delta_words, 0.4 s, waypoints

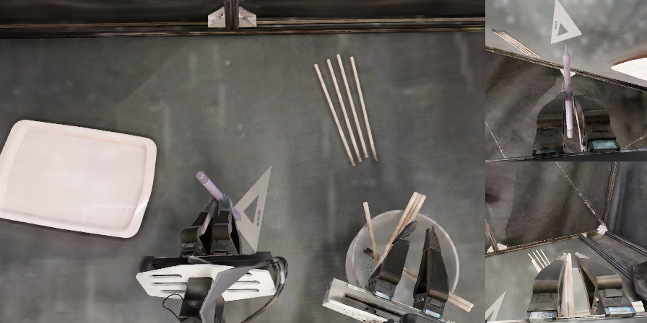R 189 539 82, 34 4 94, 94 -1 -34, 10. L -27 597 126, 13 50 86, -95 30 -3, 8. Camera 703, 0 96 29, 100 0 0

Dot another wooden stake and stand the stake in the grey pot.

R left 4 up 33 away 62 tipnear 21 ccw 12 tipleft 4 close 1 L right 0 close 8
